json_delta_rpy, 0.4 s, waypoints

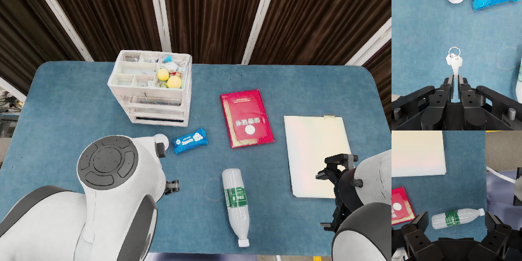R 328 -255 296, -3 0 -100, -100 2 3, 85. L 323 102 174, -1 -1 -100, 23 -97 1, 7. Camera 275 -1 750, 37 3 -93, 9 -100 0

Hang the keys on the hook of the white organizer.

{"left": {"position": {"x": 57.1, "y": 22.9, "z": 19.8}, "rotation": {"roll": 2.8, "pitch": -9.1, "yaw": -4.4}, "grip": 0.00}}
